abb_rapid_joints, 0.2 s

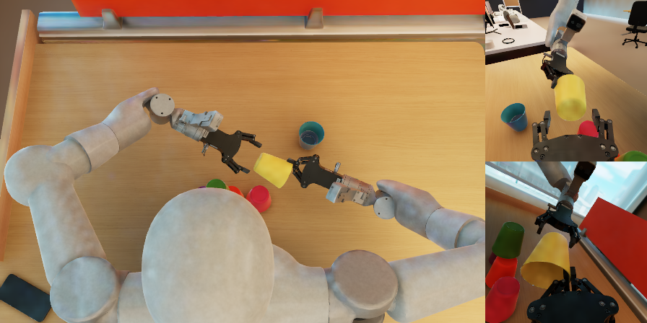R joints 63 75 -120 -99 12 -54 -18, 330 -159 213, 43 90 -4, 78 -35 52, 3. L joints -73 28 108 -69 -69 -24 -64, 346 -54 222, -41 -87 -26, -91 42 0, 70. Camera 15 -26 1257, 29 -1 -96, -1 -100 0
T_ROB_R: MoveAbsJ [62.6,75.1,-120.3,-99.2,12.2,-54.0,-17.7], vmax, fine, tool0;
T_ROB_R: g_MoveTo 2.7;
T_ROB_L: MoveAbsJ [-73.3,27.6,107.8,-68.6,-69.1,-24.0,-64.4], vmax, fine, tool0;
T_ROB_L: g_MoveTo 70.0;

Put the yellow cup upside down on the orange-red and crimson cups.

T_ROB_R: g_MoveTo 0.0;
T_ROB_L: MoveAbsJ [-72.7,26.2,108.3,-69.7,-68.3,-23.3,-61.5], vmax, fine, tool0;
T_ROB_L: g_MoveTo 70.6;
